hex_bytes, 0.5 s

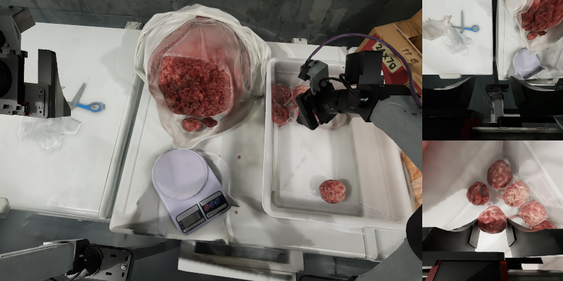R 275 618 332, -37 81 45, 76 -1 65, 57. L -305 381 220, 8 88 46, 99 -2 -14, 87. Camera 691, 0 93 37, 100 0 0

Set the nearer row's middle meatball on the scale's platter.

AC356C5C0805828823662800800800800800800000
